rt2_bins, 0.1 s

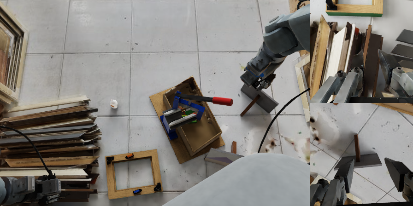R 328 -490 226, -1 -2 -100, 98 20 -1, 50. L 343 227 120, -17 -47 -86, -94 33 0, 23. Camera 105 27 1190, 32 -18 -93, -50 -87 0

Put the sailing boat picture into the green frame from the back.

0 126 121 120 127 126 131 129 128 128 128 128 128 128 199
